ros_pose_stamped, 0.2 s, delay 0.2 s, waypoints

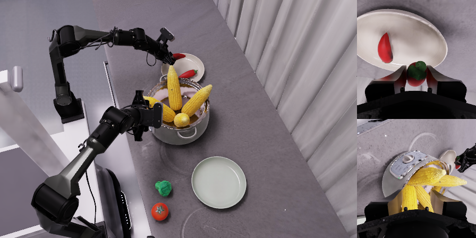R 295 -22 205, 44 47 -76, 29 73 61, 52. L 484 314 86, 60 13 -79, -28 96 -6, 31. Camera 216 -600 1073, 17 51 -84, 95 -32 0
right_pose: {position: {x: 0.2953, y: -0.0217, z: 0.2054}, orientation: {x: 0.212, y: 0.915, z: 0.296, w: 0.173}}
right_gripper: {position: 0.0517}
left_pose: {position: {x: 0.4839, y: 0.3137, z: 0.0862}, orientation: {x: -0.141, y: 0.935, z: 0.019, w: 0.325}}
left_gripper: {position: 0.0310}

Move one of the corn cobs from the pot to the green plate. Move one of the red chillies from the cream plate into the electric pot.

right_pose: {position: {x: 0.2968, y: -0.0099, z: 0.2104}, orientation: {x: 0.302, y: 0.858, z: 0.412, w: 0.048}}
right_gripper: {position: 0.0596}
left_pose: {position: {x: 0.4839, y: 0.3136, z: 0.0862}, orientation: {x: -0.140, y: 0.935, z: 0.016, w: 0.326}}
left_gripper: {position: 0.0000}
